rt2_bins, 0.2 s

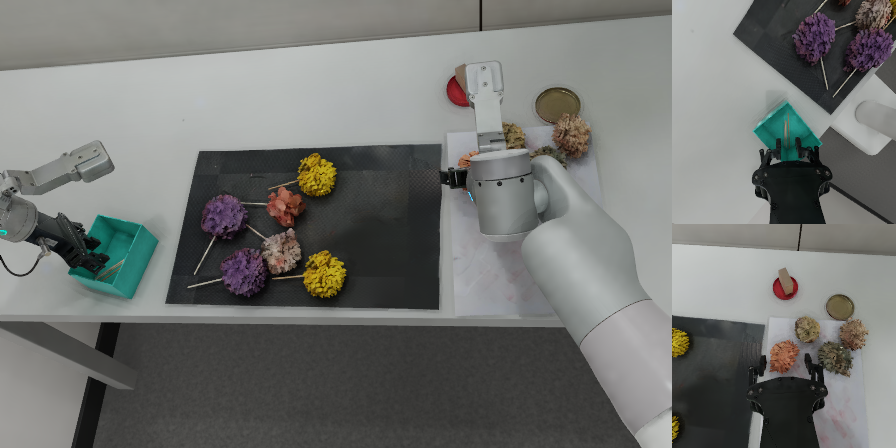R 633 -204 52, 60 10 -80, 16 -99 0, 70. L 493 353 69, 13 -16 -98, -76 -66 0, 27. Camera 155 -205 853, 43 22 -88, 10 -98 -19

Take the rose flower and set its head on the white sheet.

0 122 129 149 128 128 128 0 129 127 148 127 127 128 155
